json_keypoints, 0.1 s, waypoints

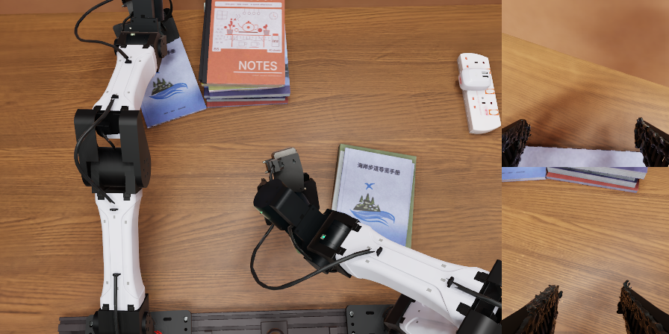R 271 -24 102, 70 19 -69, 27 -96 0, 43. L 669 266 62, 70 26 -67, 36 -93 1, 80. Camera 32 35 897, 32 -1 -95, -3 -100 0
{"right": {"points": [187.6, -46.6, 184.7, 263.0, 6.8, 101.8, 279.9, -54.3, 102.1]}, "left": {"points": [585.2, 234.4, 142.0, 686.8, 219.4, 62.5, 651.2, 312.3, 61.7]}}

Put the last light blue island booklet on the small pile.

{"right": {"points": [189.7, -33.9, 182.1, 269.8, 15.8, 101.5, 284.0, -45.4, 102.2]}, "left": {"points": [596.8, 234.5, 105.6, 694.7, 215.3, 22.3, 662.6, 310.0, 22.6]}}
